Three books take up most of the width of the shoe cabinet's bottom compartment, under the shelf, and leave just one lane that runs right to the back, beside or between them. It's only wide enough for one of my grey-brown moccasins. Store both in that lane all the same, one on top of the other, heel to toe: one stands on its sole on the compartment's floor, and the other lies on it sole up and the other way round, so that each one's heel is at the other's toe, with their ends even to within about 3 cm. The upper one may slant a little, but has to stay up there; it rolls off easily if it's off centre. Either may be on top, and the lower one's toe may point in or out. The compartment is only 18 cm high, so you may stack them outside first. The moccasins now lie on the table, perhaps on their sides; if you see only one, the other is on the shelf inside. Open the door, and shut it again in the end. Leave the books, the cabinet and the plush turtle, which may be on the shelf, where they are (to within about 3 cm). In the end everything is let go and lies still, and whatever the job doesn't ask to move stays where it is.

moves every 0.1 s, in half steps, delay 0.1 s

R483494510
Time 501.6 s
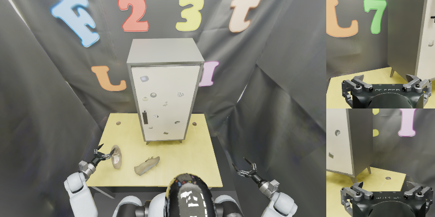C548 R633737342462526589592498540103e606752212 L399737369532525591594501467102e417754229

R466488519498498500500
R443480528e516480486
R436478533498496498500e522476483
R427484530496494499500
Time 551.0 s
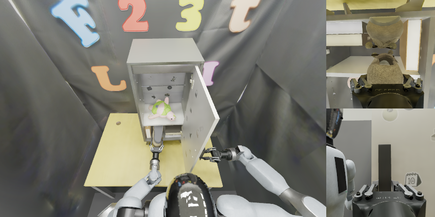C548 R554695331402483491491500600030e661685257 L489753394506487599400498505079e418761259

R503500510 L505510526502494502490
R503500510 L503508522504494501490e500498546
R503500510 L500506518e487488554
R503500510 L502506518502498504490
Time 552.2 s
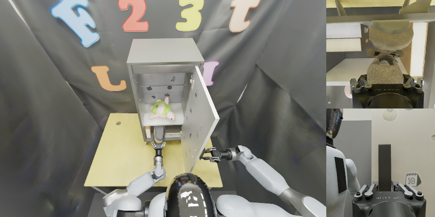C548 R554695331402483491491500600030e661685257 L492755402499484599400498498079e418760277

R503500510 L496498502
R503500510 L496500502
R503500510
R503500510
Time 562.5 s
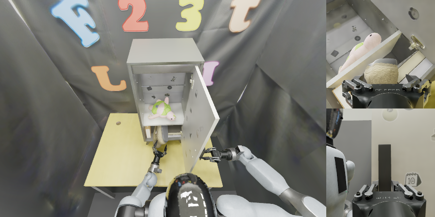C548 R554695331402483491491500600030e661685257 L499763392527475593577564494101e433767242

R503500510 L502494544500482500500
R503500510 L499496540500484500500
R503500510 L497500537500484500500e516510542
R503500510 L499500526500490500500e497504541
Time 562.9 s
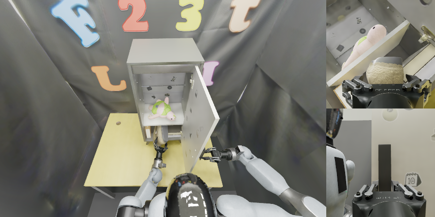C548 R554695331402483491491500600030e661685257 L498762401514475596577563505101e443771247

R503500510 L503502520500494502500
R503500510 L501502508
R503500510 L504502501e495500507
R503500510 L502502498498500500460e491498505
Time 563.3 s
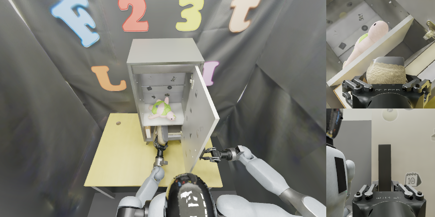C548 R554695331402483491491500600030e661685257 L498761404510475596577563509101e444772252

R503500510 L502502500498502502460
R503500510 L504500498500502500460
R503500510 L502500498500500500460
R503500510 L502500500500500500460
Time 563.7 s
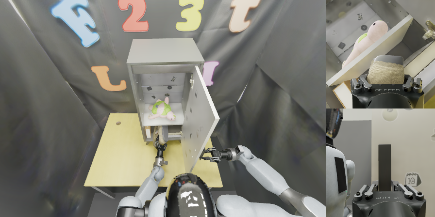C548 R554695331402483491491500600030e661685257 L498762404510476596577564508077e442771253

R503500510 L502500500500500500460
R503500510 L498496498499502494490
R503500510 L492490499500502488490
R503500510 L484484498499504478490
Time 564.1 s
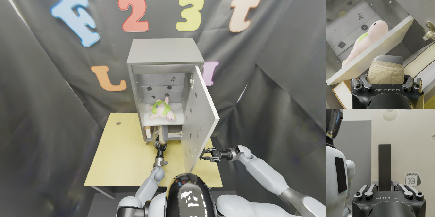C548 R554695331402483491491500600030e661685257 L498762404510476596579562507077e442771253

R503500510 L478482499498504472490e480494501
R503500510 L477480497500504470490e476494501
R503500510 L479480497500506470490
R503500510 L479482497500506468490
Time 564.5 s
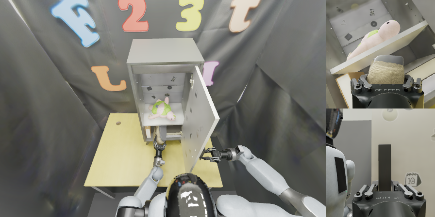C548 R554695331402483491491500600030e661685257 L494760403508476597590544504077e440771252

R503500510 L476484499500506470490
R503500510 L476486499498506470490e483494496
R503500510 L477486497498504472490e480494499
R503500510 L488486498502504482490
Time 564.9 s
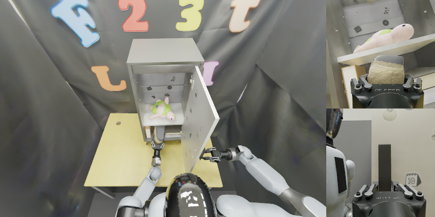C548 R554695331402483491491500600030e661685257 L490758403506476597597523499077e438770250

R503500510 L492490497500504486490
R503500510 L488492498500504484490
R503500510 L484488498500502482490
R503500510 L490490499500502488490
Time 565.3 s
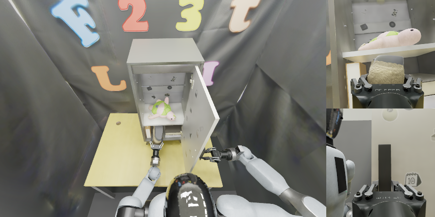C548 R554695331402483491491500600030e661685257 L487757403506476597599510497077e437769250

R503500510 L492488499500502488490e484496504
R503500510 L490490499500502486490e482494504
R503500510 L494488499503502492490
R503500510 L500490500
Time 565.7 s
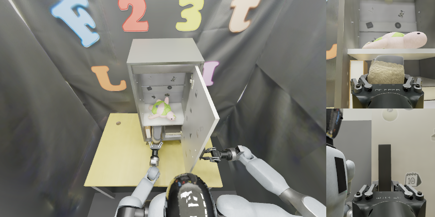C548 R555695331402483491491500600030e661685257 L485756403504476597600501496077e435769250

R503500510 L502496500
R503500510
R503500510
R503500510 L500496500
R503500510
R503500510
R503500510
R503500510
R503500510
R503500510 L500500502500498498490
R503500510 L502502502501496496490
R503500510 L504508501503492492490
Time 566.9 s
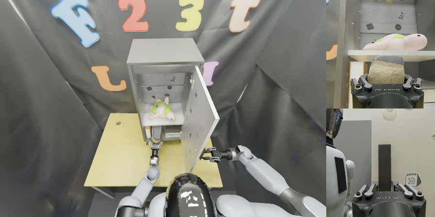C548 R555695331402483491491500600030e661685257 L485755403504475597600500496077e435769250

R503500510 L506516501503492490490
R503500510 L506520499501496494490e506504513
R503500510 L502522500502498498490e490498515
R503500510 L500518502
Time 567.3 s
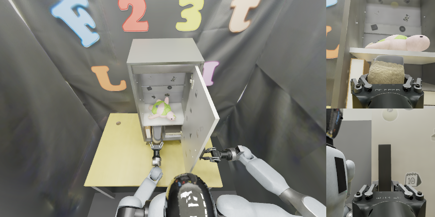C548 R555695331402483491491500600030e661685257 L486757403499472596600494500077e439770251

R503500510 L502516502
R503500510 L500512500
R503500510 L500510500
R503500510 L500506500e491498509
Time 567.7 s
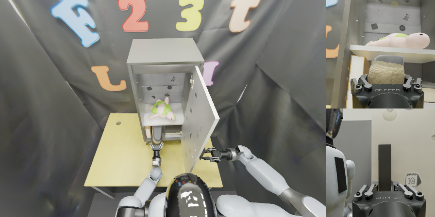C548 R555695331402483491491500600030e661685257 L486759403499472596600494500077e438770252

R503500510 Le491498509
R503500510
R503500510
R503500510
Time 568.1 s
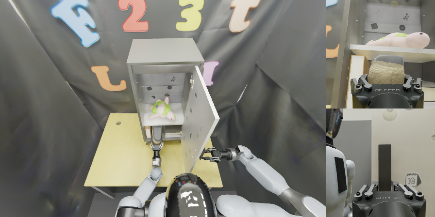C548 R555695331402483491491500600030e661685257 L486760403499472596600494500077e437770253

R503500508
R503500510
R503500510
R503500510
R503500510
R503500510 L502500500500500500514
R503500510 L502500500500500500510
R503500510 L502500500500500500509
R503500510
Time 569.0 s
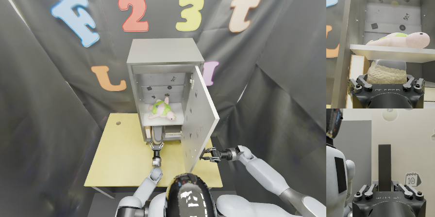C548 R555695331402483491491500600030e661685257 L486760403498472596600494500086e437770253

R503500510
R503500510
R503500510
R503500510
R503500510
R503500510
R503500510
R503500510
R503500510
R503500510
R503500510
R503500510
R503500510
R503500510
R503500510
R503500510 L498500500500500500516
R503500510 L498500500500500500516
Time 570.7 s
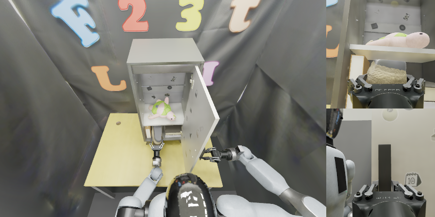C548 R555695331402483491491500600030e661685257 L486760403498472596600494500088e437770253

R503500510 L500500500500500500512
R503500510
R503500510
R503500510
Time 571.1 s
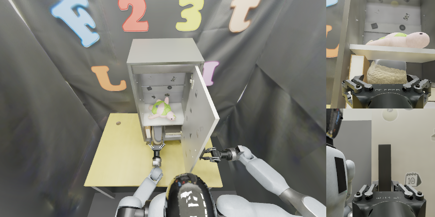C548 R555695331402483491491500600030e661685257 L486760403498472596600494500102e437770253

R503500510
R503500510
R503500510
R503500510
R503500510
R503500510
R503500510
R503500510
R503500510
R503500510
R503500510
R503500510 L500500488
R503500510 L501500476500504500500
R503500510 L504500453502512500500
R503500510 L504496439502518500500
R503500510 L505500431500526500500
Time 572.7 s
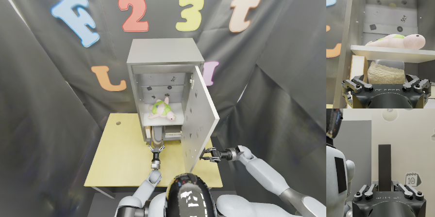C548 R555695331402483491491500600030e661685257 L487761396503472596600494495102e432767249

R503500510 L505494429502532500500
R503500510 L502500435498532502460
R503500510 L499506444494532503460
R503500510 L497518462485522508460e440448476
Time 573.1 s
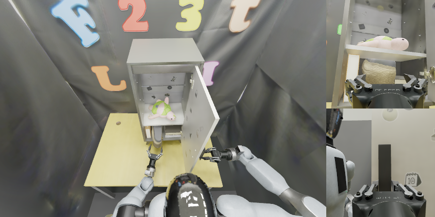C548 R555695331402483491491500600030e661685257 L487762383524474593596494473083e415757242

R503500510 L495532476476514515469e455456478
R503500510 L498534484472510516481
R503500510 L497528490476508515490
R503500510 L501514494485506508500
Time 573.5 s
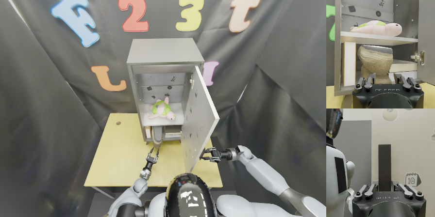C548 R555695331402483491491500600030e661685257 L486771378535494593594498465044e405748239

R503500510 L499512496487504508500
R503500510 L500518498485502508500
R503500510 L500514500489502507500
R503500510 L500510502491502505500
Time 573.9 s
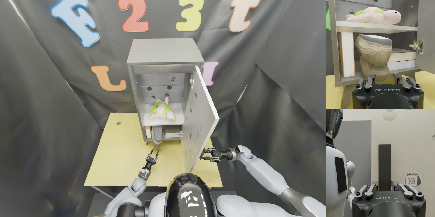C548 R555695331402483491491500600030e661685257 L486775377537507593593499463043e400744240

R503500510 L500506502493502505500
R503500510 L502502504494500503500
R503500510 L501506506494500503500
R503500510 L501506506492500503500
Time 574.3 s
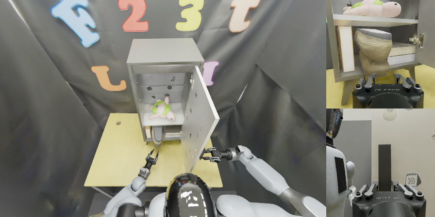C548 R555695331402483491491500600030e661685257 L486778378537514592593500462043e399743241

R503500510 L502502504
R503500510 L502494504e506506497
R503500510 L500496502e507506495
R503500510
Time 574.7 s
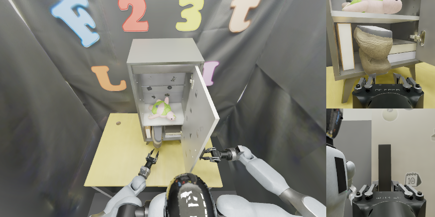C548 R555695331402483491491500600030e661685257 L486779378537517591593500462043e400743242

R503500510
R503500510
R503500510
R503500510
R503500510
R503500510
R503500508
R503500510
R503500510 L499500506500498500500
R503500510 L500500512500496500500
R503500510 L497498523500492500500
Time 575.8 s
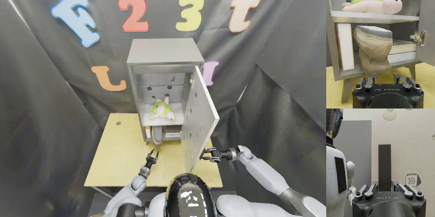C548 R555695331402483491491500600030e661685257 L486779379537517592593500463043e401745241

R503500510 L498502529498492502500
R503500510 L500500528500494502500
R503500510 L497500525
R503500510 L497504523
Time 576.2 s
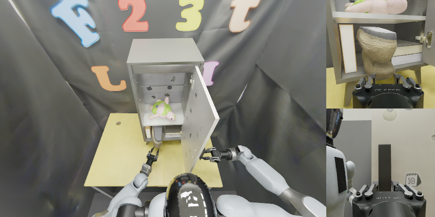C548 R555695331402483491491500600030e661685257 L486778384533517593594501467043e404749244

R503500510 L497506525
R503500510 L496506529498496500500
R503500510 L494506531
R503500508 L492506533
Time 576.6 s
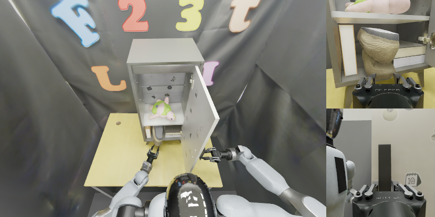C548 R555695331402483491491500600030e661685257 L486778389532517593595500468043e406751247

R503500510 L491506538500496500500
R503500510 L491506538e524522517
R503500510 L493506537498496500500e524522517
R503500510 L489506538498494502500
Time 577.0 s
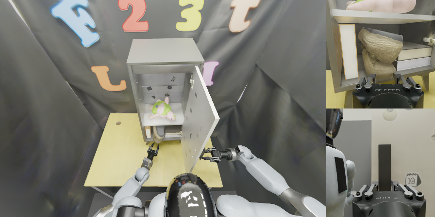C548 R555695331402483491491500600030e661685257 L486778395531517594595500469043e409755250

R503500510 L489506540
R503500508 L491506538500496502500
R503500510 L493506537500496500500
R503500510 L495508537
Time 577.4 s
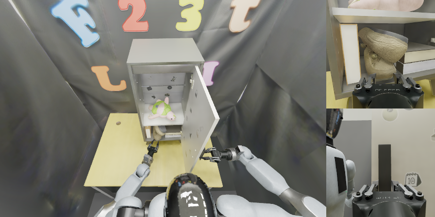C548 R555695331402483491491500600030e661685257 L485778403528517594596500471043e413758255

R503500510 L495506537498496500500
R503500510 L492506535
R503500510 L494506533500496500500
R503500510 L493506523e518510512
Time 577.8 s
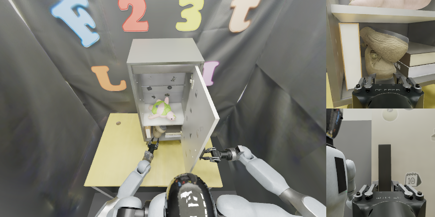C548 R555695331402483491491500600030e661685257 L485778409527517595596500473043e416760260

R503500510 L494506519498496502500
R503500510 L494506517
R503500510 L492506519
R503500510 L494506517
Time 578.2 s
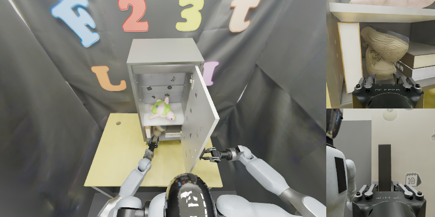C548 R555695331402483491491500600030e661685257 L485778413525517595597500475043e418762262

R503500510 L496506513
R503500510 L498506512500498500500
R503500510 L496506515
R503500510 L495506511
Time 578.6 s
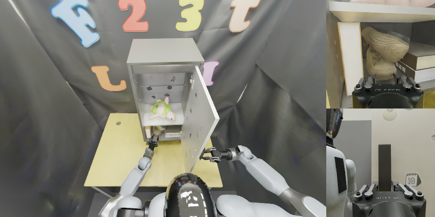C548 R555695331402483491491500600030e661685257 L484778415524517595597500475043e419762264

R503500510 L497506504
R503500508 L496506502
R503500510 L496506502
R503500510 L496506502
R503500510 L496506502
R503500510 L498506500
R503500510 L498504500
R503500510 L498504500
R503500510 L500502502498496500500
R503500510 L504500501498494500500
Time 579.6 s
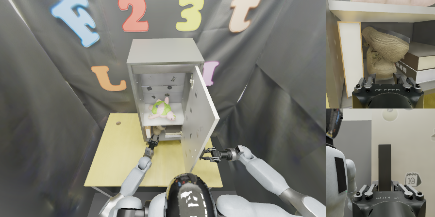C548 R555695331402483491491500600030e661685257 L484778416524517596597500476043e420763265

R503500510 L512498500500490500500
R503500508 L520494501502490500500
R503500508 L526492501502490500500
R503500510 L526494501502490500500
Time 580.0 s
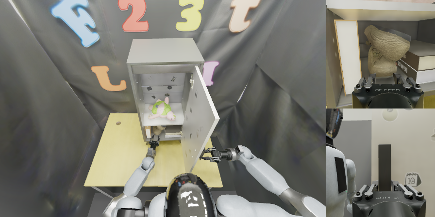C548 R555695331402483491491500600030e661685257 L486779417516518597599501483043e425765265

R503500510 L526494497502490498500
R503500510 L521494493500492498500
R503500510 L519490477
R503500508 L515484464502498500500
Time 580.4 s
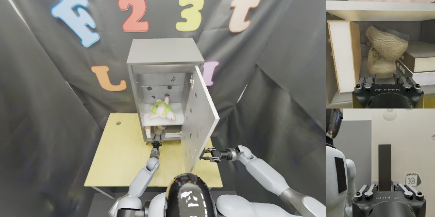C548 R555695331402483491491500600030e661685257 L489779416509518598600500491043e431768265

R503500510 L513466462504496499500
R503500510 L518450467504496498500
R503500510 L525432479506492497540
R503500510 L528430486506488499540e549516504
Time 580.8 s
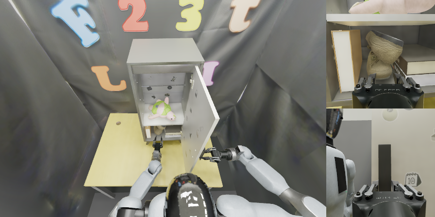C548 R555695331402483491491500600030e661685257 L491773410505517598600501495048e433769262

R503500510 L530442496504490498540
R503500510 L523456503502490498522
R503500508 L511476505502494500511
R503500508 L508488501e497498510
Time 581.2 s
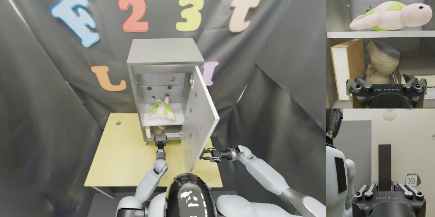C548 R555695331402483491491500600030e661685257 L495764409497515599600500503092e442772263

R503500510 L500496500e489496507
R503500510 L500494500
R503500510 L502496500
R503500510 L500494500
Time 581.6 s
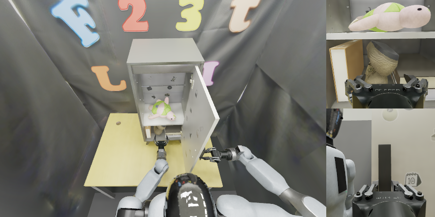C548 R555695331402483491491500600030e661685257 L496763409497515599600500503094e442772265

R503500510 L500496500
R503500508
R503500510
R503500510
R503500510
R503500510
R503500510
R503500508 L503496506501498504509
R503500510 L507494509501494508509
R503500510 L512494519502488512507
R503500510 L517494526502486518500e526498559
